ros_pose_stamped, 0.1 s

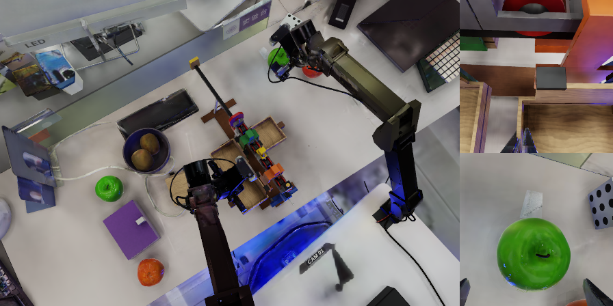R 575 -332 98, 50 -6 -86, 10 -99 12, 83. L 367 25 96, -11 -69 -72, -99 10 6, 3. Camera 277 158 1062, 17 -16 -97, -63 -77 1
right_pose: {position: {x: 0.5750, y: -0.3316, z: 0.0978}, orientation: {x: 0.964, y: 0.062, z: 0.256, w: 0.047}}
right_gripper: {position: 0.0834}
left_pose: {position: {x: 0.3667, y: 0.0248, z: 0.0964}, orientation: {x: 0.632, y: -0.678, z: 0.231, w: 0.296}}
left_gripper: {position: 0.0028}

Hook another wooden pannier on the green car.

right_pose: {position: {x: 0.5744, y: -0.3326, z: 0.0959}, orientation: {x: 0.964, y: 0.059, z: 0.254, w: 0.051}}
right_gripper: {position: 0.0838}
left_pose: {position: {x: 0.3668, y: 0.0250, z: 0.0964}, orientation: {x: 0.632, y: -0.679, z: 0.231, w: 0.295}}
left_gripper: {position: 0.0000}
